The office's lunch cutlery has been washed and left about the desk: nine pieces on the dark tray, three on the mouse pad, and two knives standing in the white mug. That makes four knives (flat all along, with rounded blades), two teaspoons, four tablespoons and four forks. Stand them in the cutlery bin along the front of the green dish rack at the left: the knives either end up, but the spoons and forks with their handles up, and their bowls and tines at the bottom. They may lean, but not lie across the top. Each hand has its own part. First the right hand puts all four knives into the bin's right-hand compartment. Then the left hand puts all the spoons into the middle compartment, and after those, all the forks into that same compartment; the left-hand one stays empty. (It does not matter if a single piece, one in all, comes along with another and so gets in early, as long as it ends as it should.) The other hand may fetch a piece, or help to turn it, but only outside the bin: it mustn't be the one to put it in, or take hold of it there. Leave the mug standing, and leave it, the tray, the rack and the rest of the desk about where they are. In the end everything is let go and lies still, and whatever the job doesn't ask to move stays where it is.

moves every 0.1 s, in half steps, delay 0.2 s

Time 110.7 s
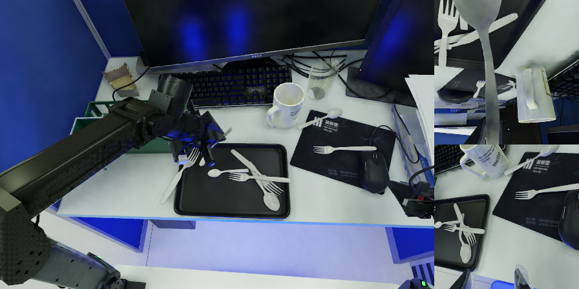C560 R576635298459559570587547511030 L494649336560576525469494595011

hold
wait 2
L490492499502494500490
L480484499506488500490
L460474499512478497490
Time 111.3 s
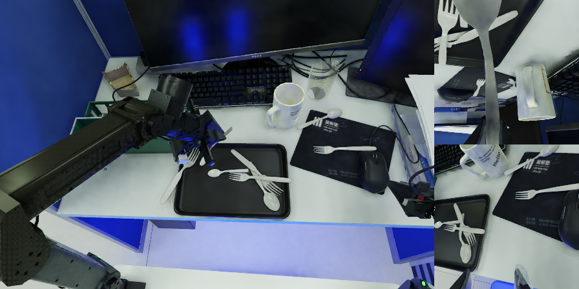C560 R576635298459559570587547511030 L494648336560576525468494595011

L444468500516470497490
L434464500518466495490
L430464503518466495490
L428472503516468497490
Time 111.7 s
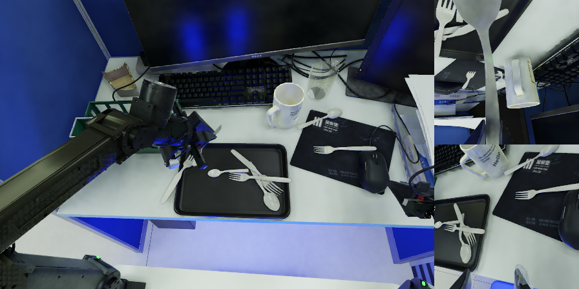C560 R576635298459559570587547511030 L488642334559572538457488589011

L426474501516472499490
L424482505512480503490
L423486511511488507490
L423494513505494512490
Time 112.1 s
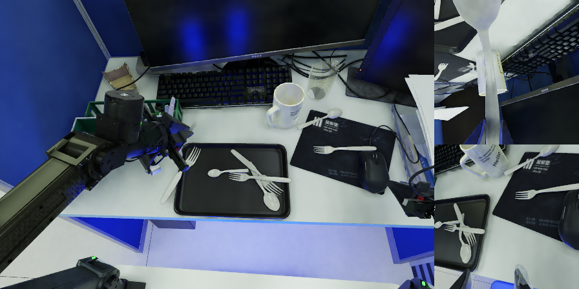C560 R576635298459559570587547511030 L475635333553565555441481579011

L425498511499500512490
L427494515496500506490
L429492519498498502490
L431492521498494498490
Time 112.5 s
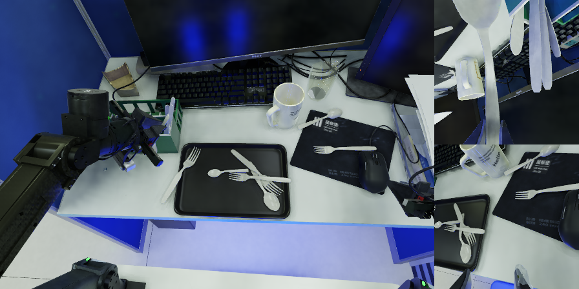C560 R576635298459559570587547511030 L460632336546566560438476575011

L433488524500492496490
L436484528503490492490
L436484532505486488490
L441482540509484481490
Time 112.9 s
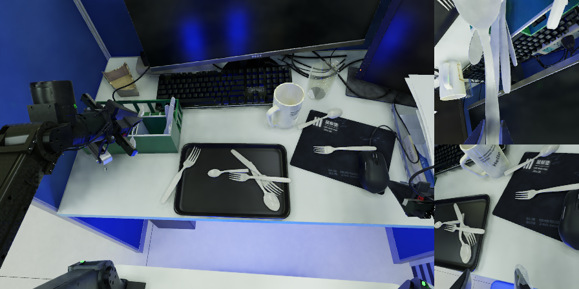C560 R576635298459559570587547511030 L446629340544565562433478571011

L443476548513482479490
L451474553516482475490
L458472557518484473490
L474476556518488473490
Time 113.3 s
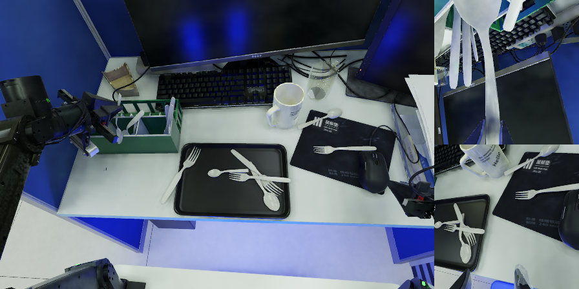C560 R576635298459559570587547511030 L435626347544556570423483562011

L483482551516492473490
L495492542514496475490
L498502534513498479490
L501524520507498487490
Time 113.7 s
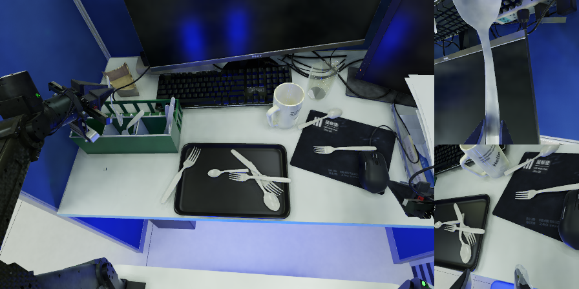C560 R576635298459559570587547511030 L431622357546541579417490554011

L501538512504498496490
L500554506
L500560506
L500566506
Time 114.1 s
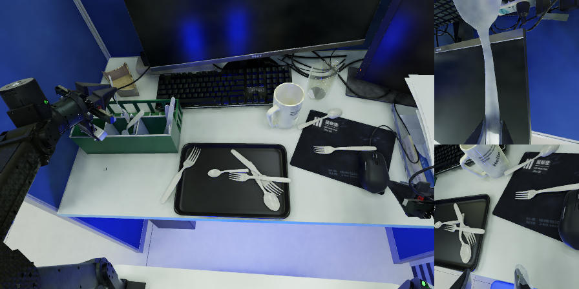C560 R576635298459559570587547511030 L431627360548535580415495553011

L498562506
L496542506
L496534506
L496532506
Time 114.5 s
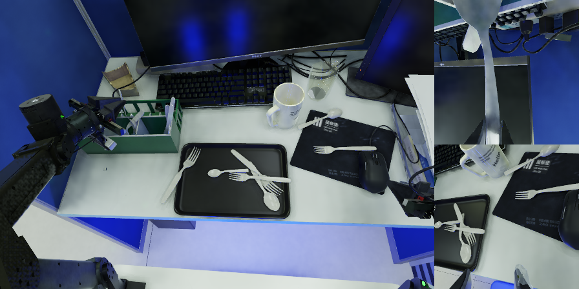C560 R576635298459559570587547511030 L432638359549535580416496553011

L496536506
L496526506
L496520504
L496520504
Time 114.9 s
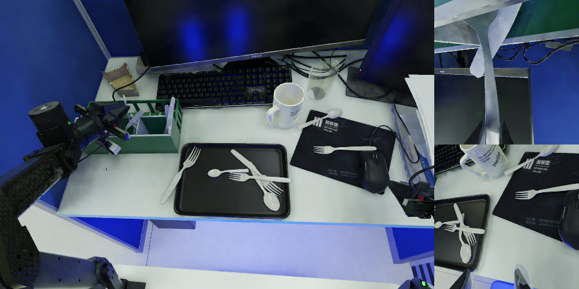C560 R576635298459559570587547511030 L432644360549535580415496553011

L496522502
L496522502
L496520504
L496520504
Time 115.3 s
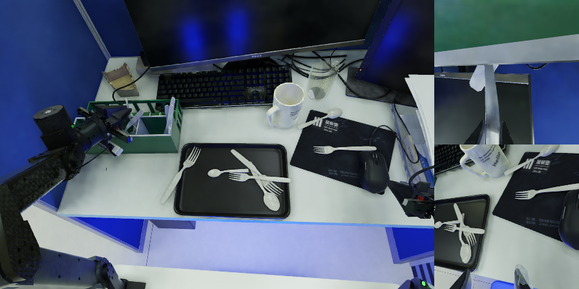C560 R576635298459559570587547511030 L432647360549534580415495553011

L496514502
L496508502
L496506502
L496506502
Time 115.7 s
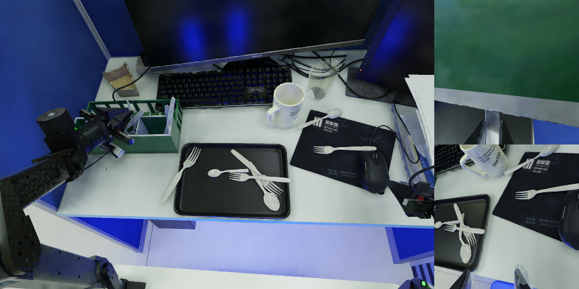C560 R576635298459559570587547511030 L432649360548534580415495553011

L496506502
L496506502
L498506500
L498504500
hold
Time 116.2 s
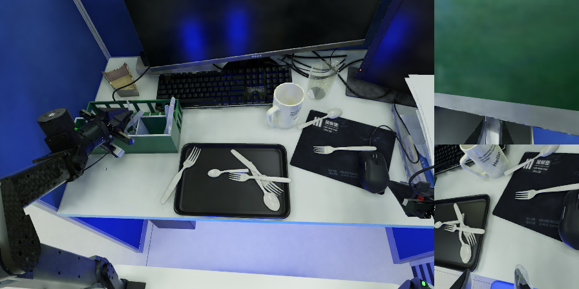C560 R576635298459559570587547511030 L432649360548534581415494553011

hold
hold
R488502503500494496500 L500500500500500500516
R478504507499490492500 L500500500500500500516
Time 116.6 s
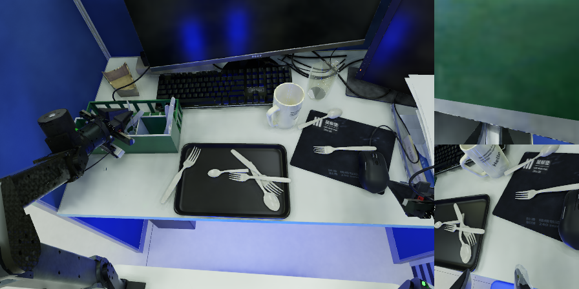C560 R576635298459559570587547511030 L432650360547535581415494552011

R461510515499480486500 L496494494500500500513
R451516521499474480500 L493490488
R444520526499472478493 L490480477
R444520528498472476493 L486472465
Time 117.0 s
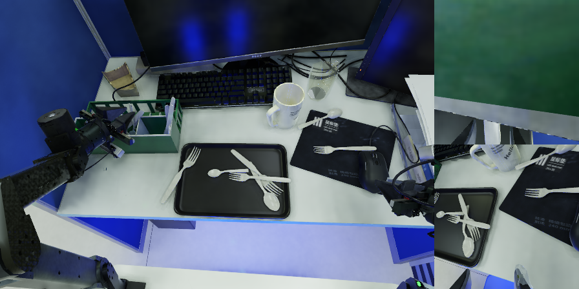C560 R570636299455562564588542522030 L432649360547534581415494552026

R444522528498472476500 L485462455
R446520528500472476500 L489460451
R444518530502470476500 L498476466496504498500
R444518530502470476500 L503494484496504498500
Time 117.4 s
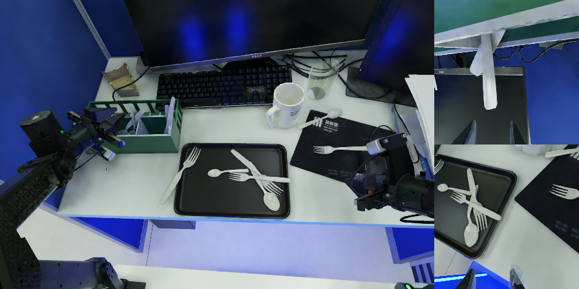C560 R558641303451571551586531540024 L428642354546534582414493551026

R442520528502468476500 L504502494
R442522528502468476500 L502498496
R442522528502466476500 L502496496
R444522528502466476500 L504496496
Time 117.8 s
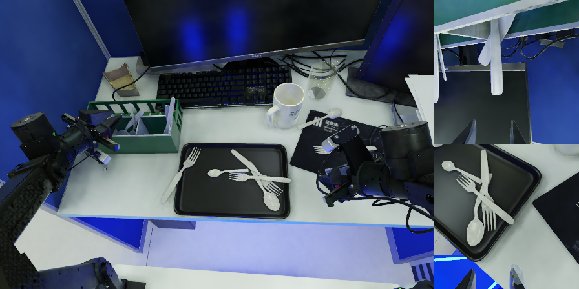C560 R546645307452579539579520558024 L428641351547535581415494552026

R442522526502466476500 L504496498
R441522524502466476500
R443524524502466476500
R445526522500464476500
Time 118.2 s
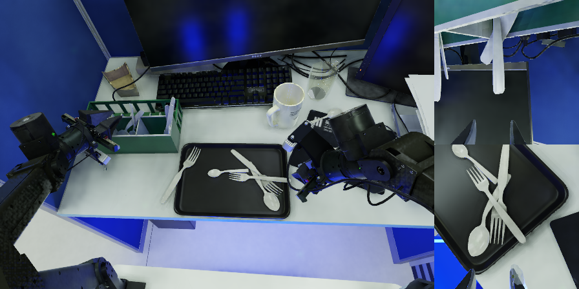C560 R534650312456585528566510574024 L428641351548535581415494553026

R445526522500464474500
R445526520500464474500
R445526518500464474500
R447528518498464474500
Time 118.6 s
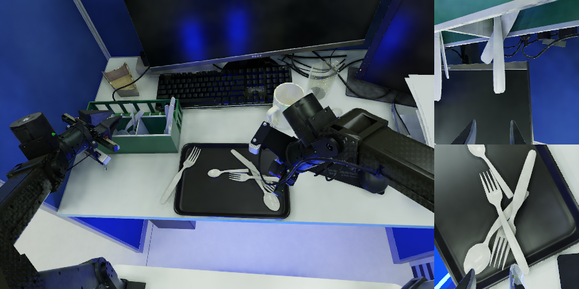C560 R522655317463591518548503588024 L428640351548535581415494553026

R447528518498464474500
R449530517498464474500
R449530517498464474500
R451528517498464474500
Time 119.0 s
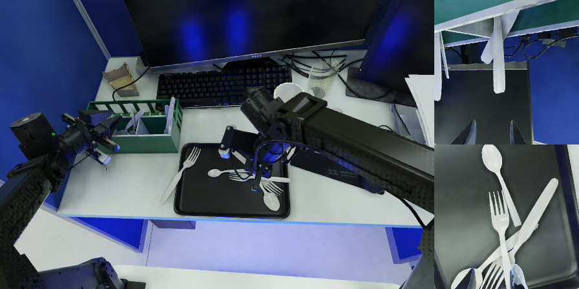C560 R511660321474596509527498596024 L428640351548535581415494553026

R474518508499476482500
R480516503499478482500
R477514510499478482500
R472518508499478482500
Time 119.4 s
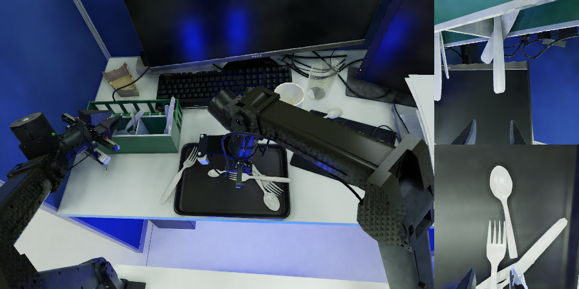C560 R501665325484599504508498600024 L428640351548535581415494553026

R490512499499486486500
R494508500499488488500
R492506505499488490500
R490510503499488490500
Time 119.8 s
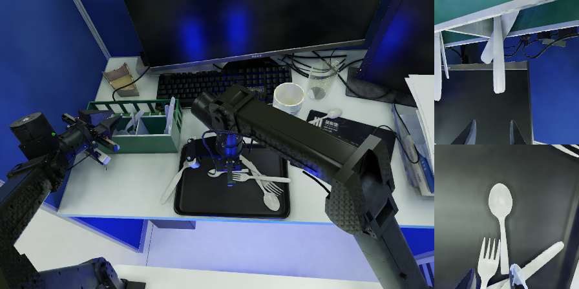C560 R496668326492600502497498600024 L428640351548535581415494553026

R494510498499488490500
R494506500499490490500
R496506500499490490500
R496506500499490490500
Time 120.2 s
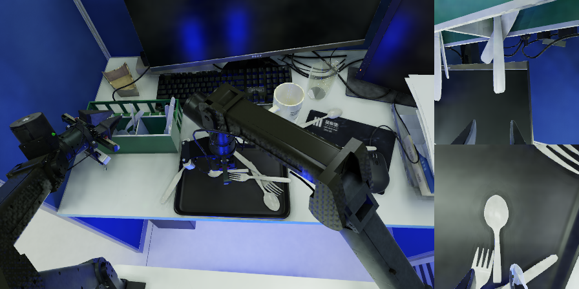C560 R493670328495600501490499600024 L428640351548535581415494553026

R498506500499492490500
R504502498500496494500
R508500495
R506496498
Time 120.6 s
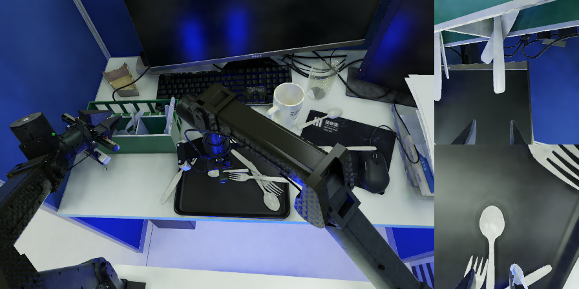C560 R491671329498600500486500599024 L428640351548535581415494553026

R504492500
R504492500
R504492500
R504492500
R504494500
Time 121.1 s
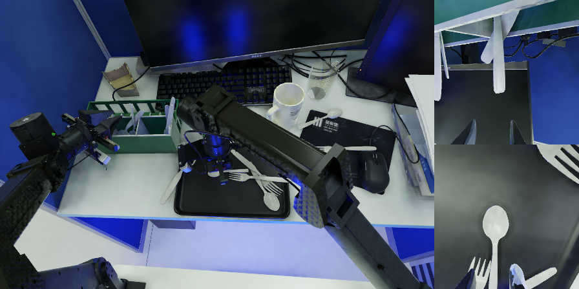C560 R492672328499600499485501599024 L428640351548535581415494553026

hold
hold
hold
R500510498
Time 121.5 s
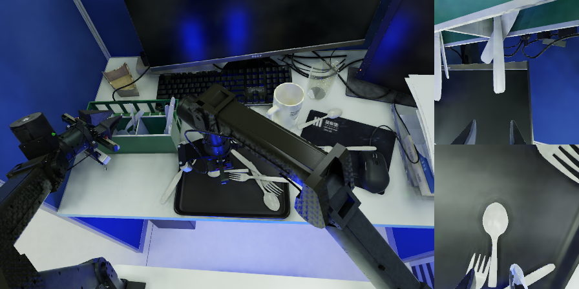C560 R492671328500600500485500599024 L428640351548535581415494553026

R500522498
R496536502
R494544504
R492542505
R492538507
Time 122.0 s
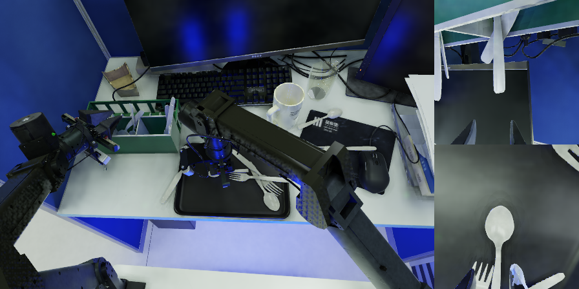C560 R493676327501600499485501599024 L428640351548535581415494553026

R494530506
R496528504
R496518502
R496510504
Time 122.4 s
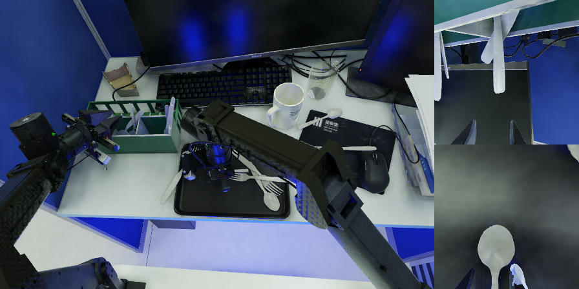C560 R492683327500600500485501599024 L428640351548535581415494553026

R496508504500500500477
R496508504500500500477
R498510502500500500487
R500510500500500500488
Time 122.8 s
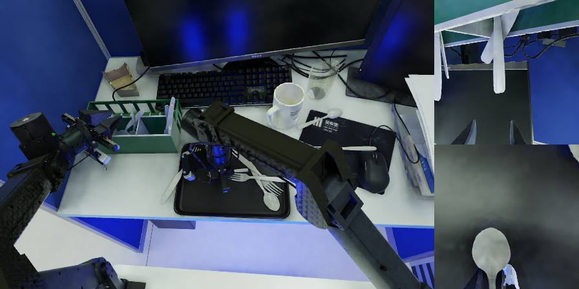C560 R492683328500600500485500599014 L428640351548535581415494553026

R500510500500500500488
R500500502498500506490
R498490502499500512490
R500480502498500526490
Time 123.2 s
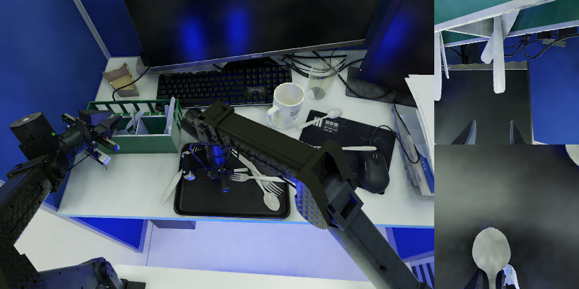C560 R492683328499600500485500599014 L428640351548535581415494553026

R498472500496500536490
R494464502497500544490
R492460507499500548490
R490460503499498548490
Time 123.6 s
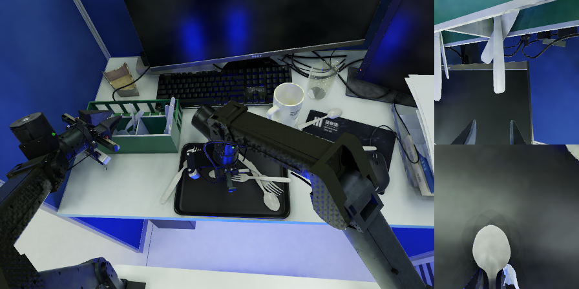C560 R493682327485599498486500599013 L428640351548535581415494553026

R490460503499496548490
R490462503499496548490
R492462503499498548490
R494462502499498550490
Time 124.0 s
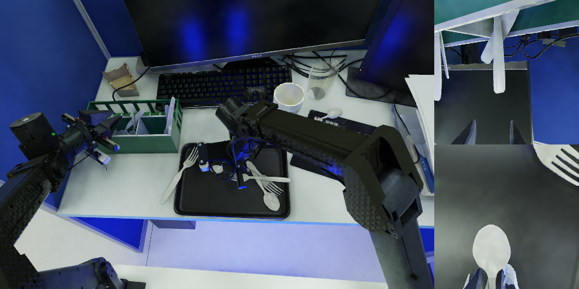C560 R494677328460591497487497599013 L428640351548535581415494553026

R494460502497496550490
R492458503499496546490
R492454501499496542490
R482436497500498530490
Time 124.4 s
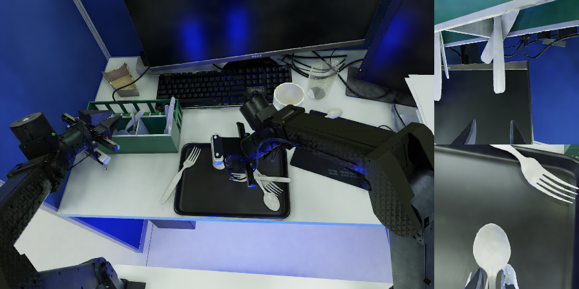C560 R495673328436577496488496599013 L428640351548535581415494553026

R472420498501498518490
R476438498501498510490
R488464495498498506490
R498486494
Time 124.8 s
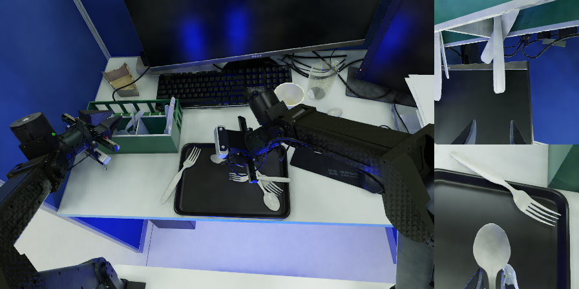C560 R492665329426567496488493599013 L428640351548535581415494553026

R498488496
R496486498
R496486498
R496488498
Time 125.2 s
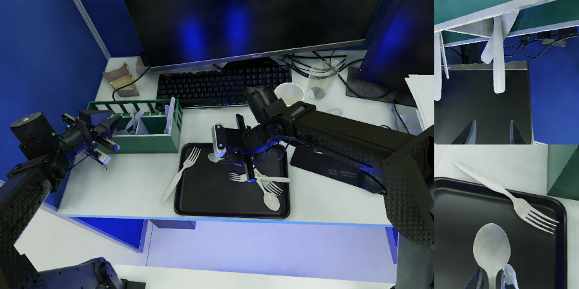C560 R491664328426567495488493599013 L428640351548535581415494553026

R498490498
R500494500
hold
hold
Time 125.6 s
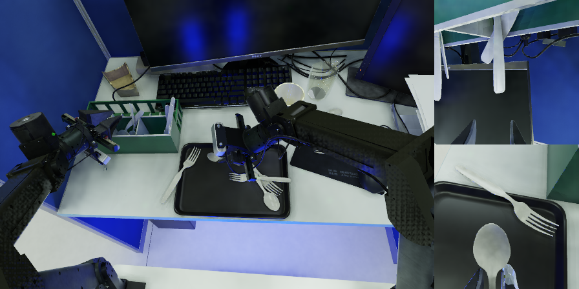C560 R491662328425566495488494599013 L428640351548535581415494553026

hold
R500496500494504500490 L503496490504502502500
R498494502488506499490 L507492480510504503500
R496488504476510500490 L519486459519508511500
R496488502468514498490 L525482446525510516500
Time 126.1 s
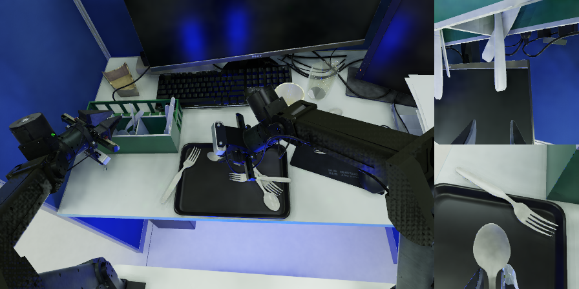C560 R491661328425566495489496599013 L429640350548534581416493553026

R500494500460516497490 L534480440532514522500
R500492500458516497490 L538486441532514524500
R498490502456518497490 L546492445532514526506
R498490500456518495490 L551496447532514528506
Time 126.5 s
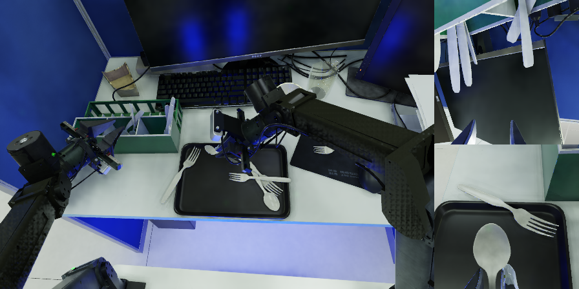C560 R490657329424564489497513599013 L433637340550526582421476556026

R498492500456518497490 L555500454532512530500
R498492500456518497490 L556504464532510530500
R496492502456518497490 L560502474528508530500
R496490502458516497490 L561498482524504528500
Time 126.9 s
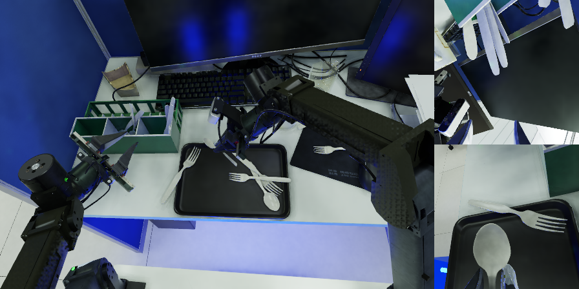C560 R489653330423561482509538592013 L444636330556518581433453557031

R496490502458516497490 L561494488520498529500
R496490502456516497490 L560496492516494527500
R496490502456518497490 L558490494514490527500
R496490502456518497490 L556482496514486527500
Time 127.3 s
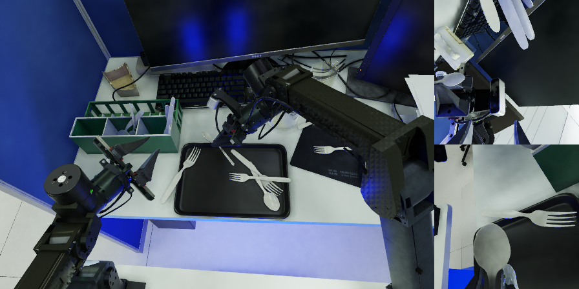C560 R488650332421557476519559579013 L458634325558516580446434552031

R494488504456518497490 L554476492520486525500
R494488504456516497490 L553480490524488522500
R494490504458516497490 L553484486525496516500
R496492504462516497490 L549484487527500508500
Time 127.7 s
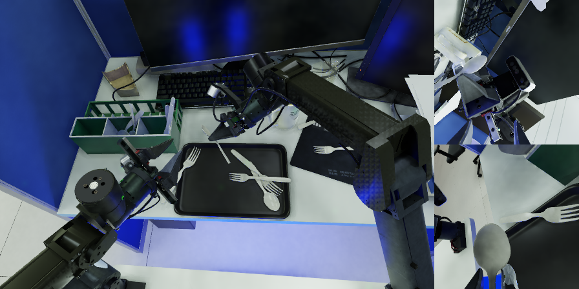C560 R487646333419551472527576558013 L472632322554517583457421544031

R496496502472512498490 L534488492520500503500
R496494504470512498490 L512492497512498501500
R492492507464514498490 L496492504506496500500
R492490507458516499490 L494498504
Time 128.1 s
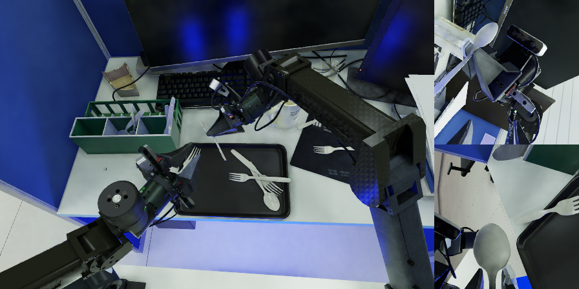C560 R486643334416546469533586538013 L481630319555510583462414535031

R492490507458516499490 L496500502
R491488509458518499490
R489486509460518499490 L496500502
R492494507474510500490 L496500502
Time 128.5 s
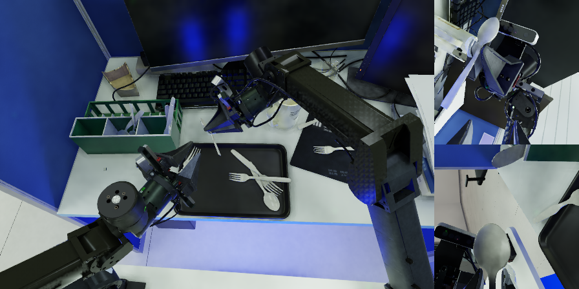C560 R485640335414539468536592513013 L481629319555509583462414534031

R494490504478510499490
R492488505476510500490
R492488505476510500490
R490486505474510500490
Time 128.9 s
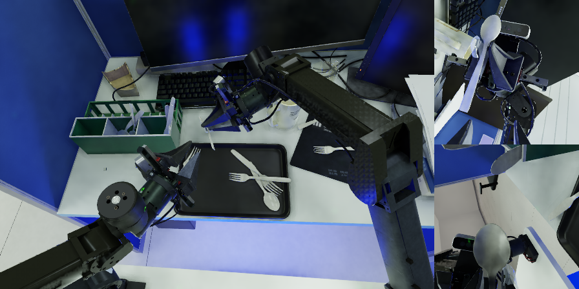C560 R483639336411534469538592493013 L480629319554508584462414533031

R490488503472512500490
R488488503476512500490
R490490501486506501490
R494494500
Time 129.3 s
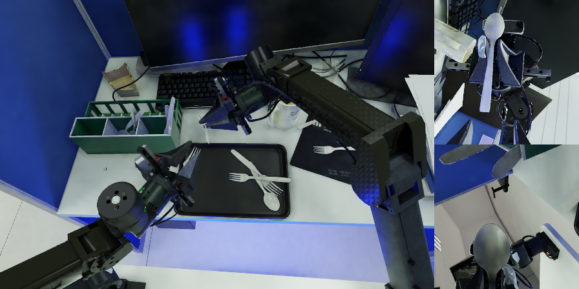C560 R482637337409530470537589474013 L480629319554508584462414533031

hold
hold
hold
L507502512
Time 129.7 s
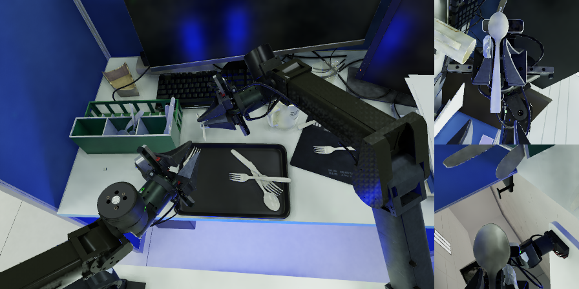C560 R481636337409528471537588469013 L480629319554508584462414533031

L513504521
L518500525
L518490525
L515490521
L513492517
